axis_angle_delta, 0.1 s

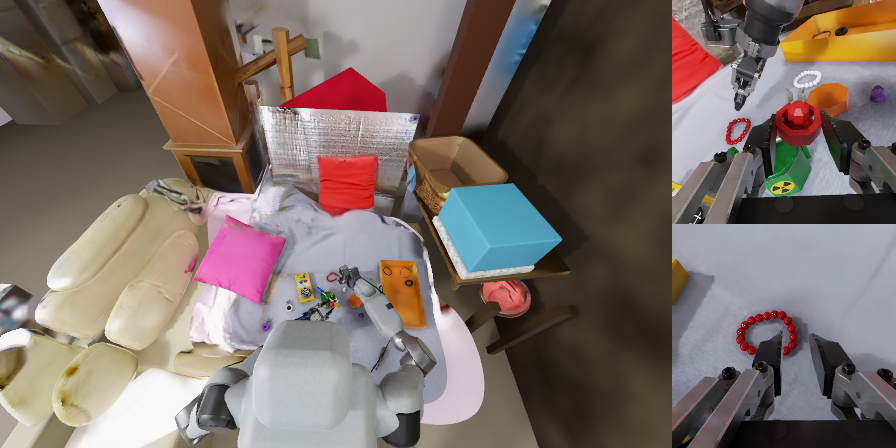R 651 -54 53, 59 38 -71, 55 -84 0, 24. L 445 -18 113, 71 -62 -32, -70 -65 -30, 36. Camera -60 -49 1330, 65 2 -76, 5 -100 2

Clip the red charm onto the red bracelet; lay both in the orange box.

right position: 0.1 0.1 0.1; rotation: -0.01 -0.94 0.33 0.3; gripper: 2.6
left position: 0.0 0.1 -0.1; rotation: 0.48 0.84 0.27 0.2; gripper: 0.0
